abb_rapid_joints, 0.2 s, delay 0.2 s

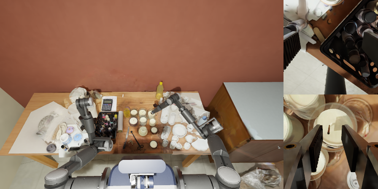R joints -32 77 44 -70 51 84 -1, 635 -117 113, 28 30 -91, 63 -77 -6, 25. L joints -130 -106 88 -103 23 146 -31, 450 410 172, -7 0 -100, 65 -76 -5, 74. Camera -68 1 1277, 62 -1 -79, -2 -100 0
T_ROB_R: MoveAbsJ [-32.0,76.7,44.3,-69.8,50.6,83.6,-1.4], vmax, fine, tool0;
T_ROB_R: g_MoveTo 24.9;
T_ROB_L: MoveAbsJ [-130.4,-105.8,87.5,-102.8,23.1,146.0,-30.8], vmax, fine, tool0;
T_ROB_L: g_MoveTo 73.5;

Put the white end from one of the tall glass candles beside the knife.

T_ROB_R: MoveAbsJ [-32.2,76.8,44.3,-69.6,50.6,83.5,-1.5], vmax, fine, tool0;
T_ROB_R: g_MoveTo 23.6;
T_ROB_L: MoveAbsJ [-130.6,-105.7,87.5,-102.4,23.1,145.9,-30.8], vmax, fine, tool0;
